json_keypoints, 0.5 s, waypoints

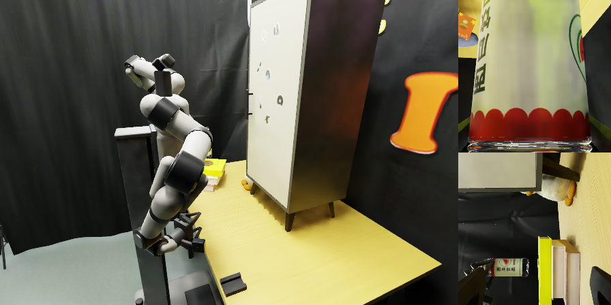R 46 -191 130, 85 53 0, 0 0 -100, 66. L 249 373 292, 70 11 -71, -15 99 1, 64. Camera -110 -893 672, 35 87 -34, 93 -37 0
{"right": {"points": [-55.7, -254.4, 130.1, 46.1, -191.0, 173.4, 46.3, -191.0, 87.4]}, "left": {"points": [164.7, 359.9, 377.1, 242.4, 414.6, 292.6, 254.9, 331.4, 292.2]}}

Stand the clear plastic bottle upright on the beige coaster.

{"right": {"points": [-55.6, -254.3, 130.1, 46.1, -190.9, 173.5, 46.5, -190.9, 87.5]}, "left": {"points": [158.3, 355.9, 376.7, 236.9, 407.6, 292.4, 248.1, 329.3, 291.9]}}
